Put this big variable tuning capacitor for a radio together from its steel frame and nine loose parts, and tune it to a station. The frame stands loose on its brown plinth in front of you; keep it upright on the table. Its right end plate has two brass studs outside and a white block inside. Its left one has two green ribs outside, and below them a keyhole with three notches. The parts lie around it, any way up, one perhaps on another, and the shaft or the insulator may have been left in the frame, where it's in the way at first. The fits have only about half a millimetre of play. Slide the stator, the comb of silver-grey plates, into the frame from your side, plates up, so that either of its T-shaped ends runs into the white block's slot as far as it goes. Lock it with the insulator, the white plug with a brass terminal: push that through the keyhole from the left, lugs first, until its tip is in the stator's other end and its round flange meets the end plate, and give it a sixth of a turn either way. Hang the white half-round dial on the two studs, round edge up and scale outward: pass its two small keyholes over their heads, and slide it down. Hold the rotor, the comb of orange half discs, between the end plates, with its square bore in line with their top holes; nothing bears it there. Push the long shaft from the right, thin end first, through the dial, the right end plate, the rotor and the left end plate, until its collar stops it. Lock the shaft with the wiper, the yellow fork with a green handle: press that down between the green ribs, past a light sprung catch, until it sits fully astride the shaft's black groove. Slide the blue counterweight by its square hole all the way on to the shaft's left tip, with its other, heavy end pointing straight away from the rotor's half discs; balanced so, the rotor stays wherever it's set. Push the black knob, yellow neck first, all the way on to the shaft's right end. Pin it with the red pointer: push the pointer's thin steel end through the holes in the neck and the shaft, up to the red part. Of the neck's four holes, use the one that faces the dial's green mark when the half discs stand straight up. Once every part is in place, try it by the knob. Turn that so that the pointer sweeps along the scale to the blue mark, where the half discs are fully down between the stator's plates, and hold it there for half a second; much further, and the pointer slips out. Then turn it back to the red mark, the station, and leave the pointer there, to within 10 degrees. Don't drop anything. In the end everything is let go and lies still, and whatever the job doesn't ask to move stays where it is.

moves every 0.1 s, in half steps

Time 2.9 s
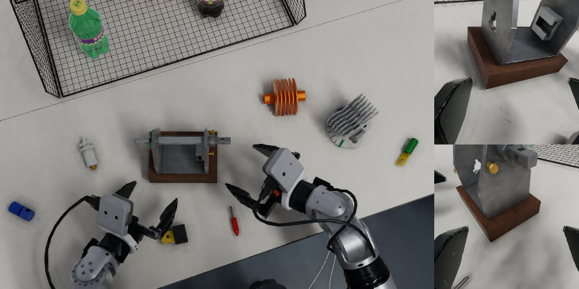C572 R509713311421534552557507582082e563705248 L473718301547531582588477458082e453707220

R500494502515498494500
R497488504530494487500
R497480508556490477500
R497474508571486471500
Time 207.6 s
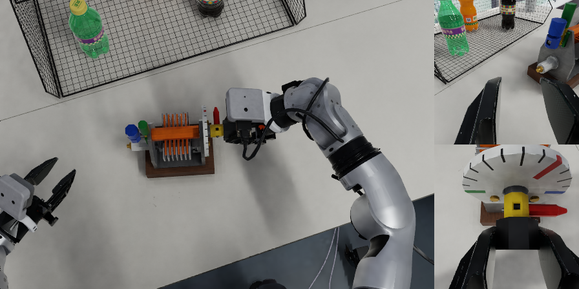C572 R503704323428570498494497600032e555669282 L439699308553520582584500446033e429679228

hold
hold
R500500500512500500490
R498500500524500502490
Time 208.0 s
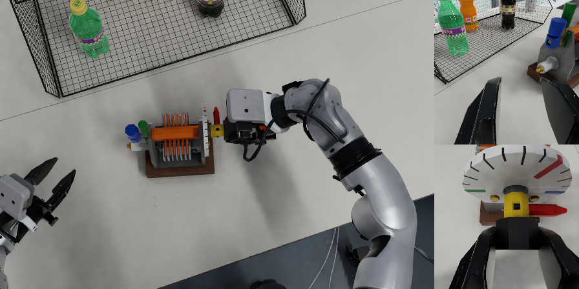C572 R503704323428570500494493600032e556669282 L439699308553520582584500446033e429679228

R498498502540500502490
R497496504548500504490
R498496502554498503490
R497496504559500501490
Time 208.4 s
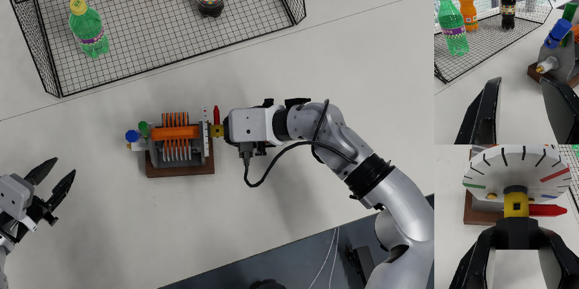C572 R503704324426565520495466594032e564672278 L439699308553520582584500446033e429679228

R498496502559500501490
R498496502558500503490
R496496501558498503490
R498494502559498501490
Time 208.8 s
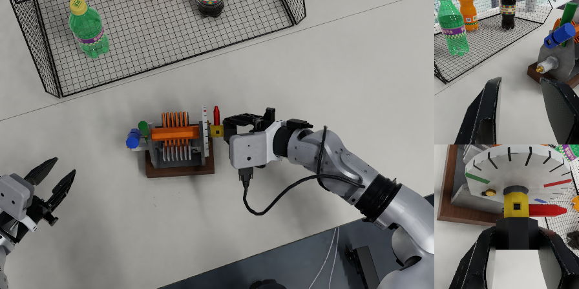C572 R503704324425555538497440580032e569674274 L439699308553520582584500446033e429679228

R498494502559498501490
R500496502559500501490
R500496502552500502490
R498496500544500501490
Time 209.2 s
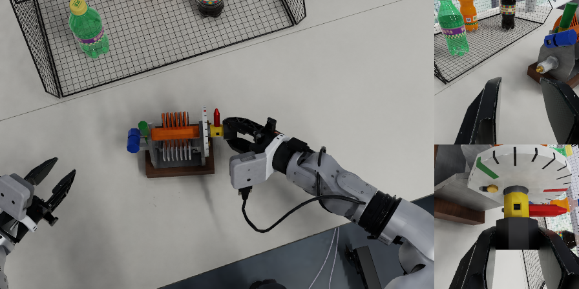C572 R503703325425536555498416554032e572678270 L439699308553520582584500446033e429679228

R500496500526498500490
R500498500514498498490
hold
hold
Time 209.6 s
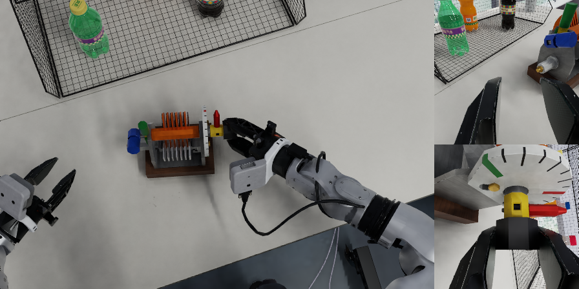C572 R503703325425532557498411546032e572679270 L439699308553520582584500446033e429679228

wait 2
R500500500500500500490
hold
R500500500500500500518
R500500500500500500518
R500500500500500500516
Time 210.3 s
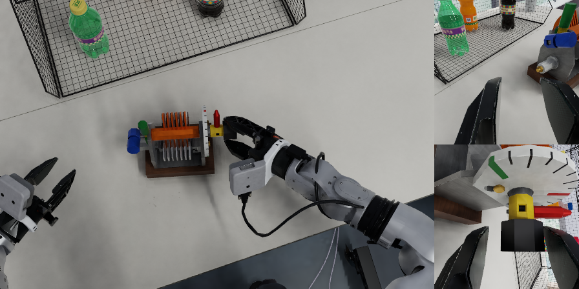C572 R502704324424533557497412547046e572679270 L439699308553520582584500446033e429679228

R502494502
R502494502
R502494502
R502494502
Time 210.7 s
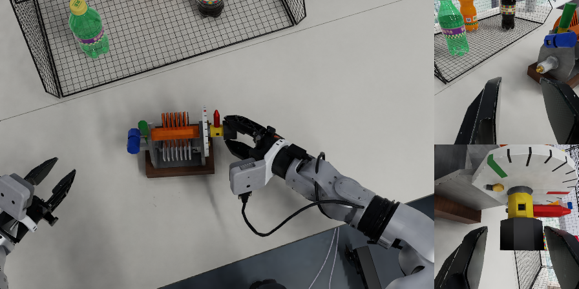C572 R503704325425533557497412547049e573678269 L439699308553520582584500446033e429679228

R518488489
R535482473
R542480466
R530478466
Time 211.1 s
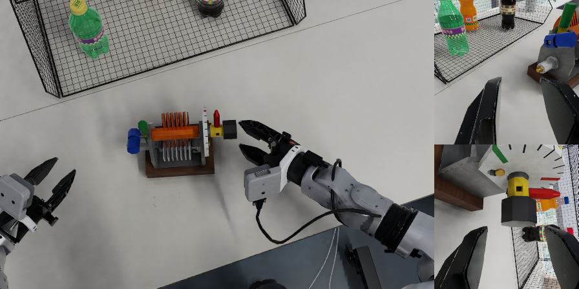C572 R509702322426533558496411546049e577676266 L439699308553520582584500446033e429679228

R523480471
R520486477
R515488480
R511492483
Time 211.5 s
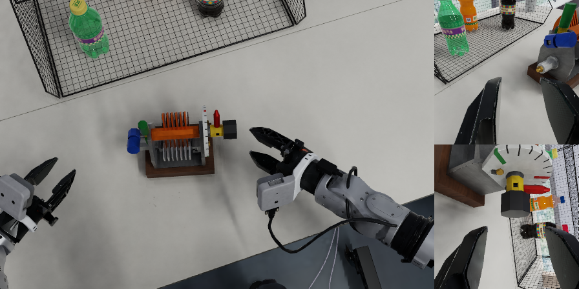C572 R513699317425533558497411546049e581672262 L439699308553520582584500446033e429679228

R510492487
R512494488
R512494488
R512496488
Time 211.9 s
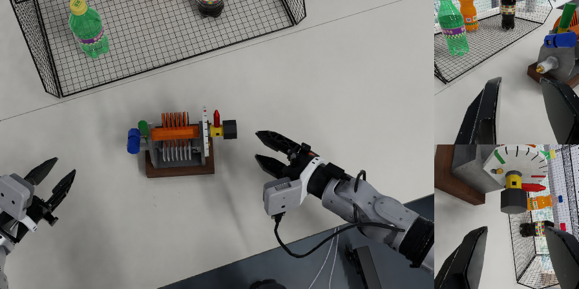C572 R515698315425532558497411546049e583670260 L439699308553520582584500446033e429679228

R507498491
R505500497
hold
hold
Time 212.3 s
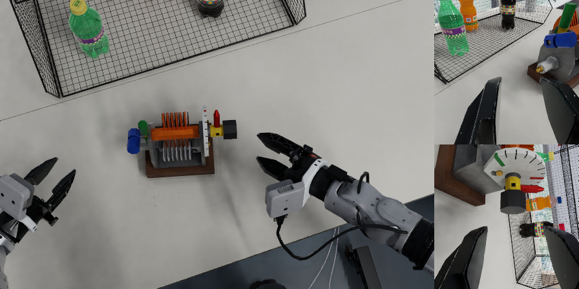C572 R516697315424532557497411546049e583669259 L439699308553520582584500446033e429679228

R504502501
R504504501
R504504501
hold
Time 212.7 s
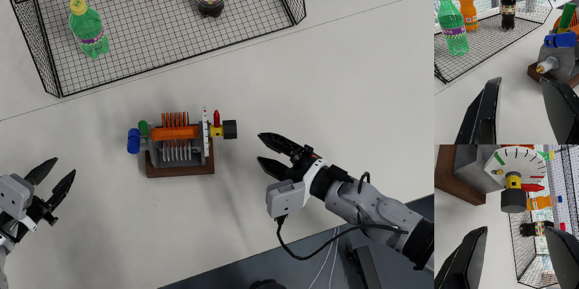C572 R516697315424532557497411546049e583669259 L439699308553520582584500446033e429679228

hold
hold
hold
hold
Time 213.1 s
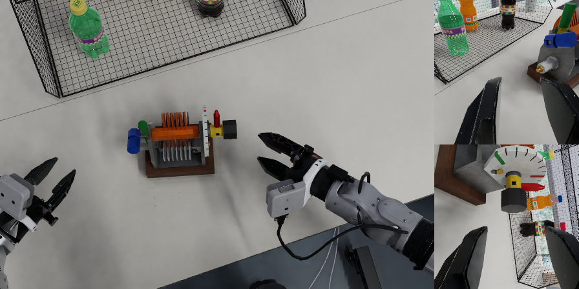C572 R516698315425532557498411546049e583669259 L439699308553520582584500446033e429679228

hold
hold
hold
hold
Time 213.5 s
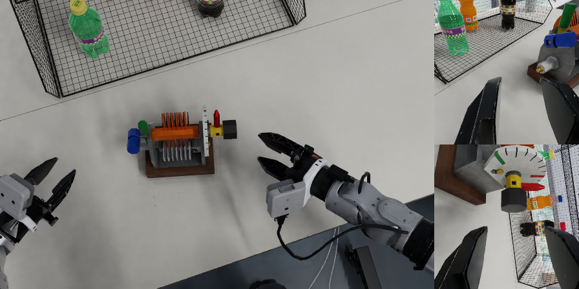C572 R516698315425532557498411546049e583669259 L439699308553520582584500446033e429679228

hold
hold
hold
hold
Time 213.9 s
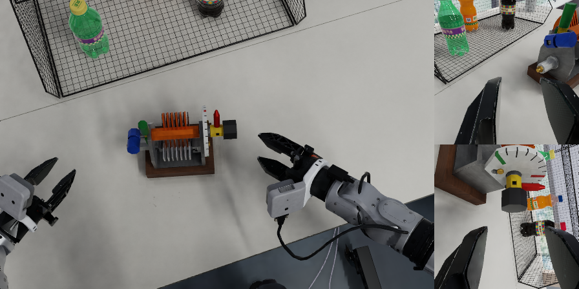C572 R516698315425532557498411546049e583669259 L439699308553520582584500446033e429679228

done
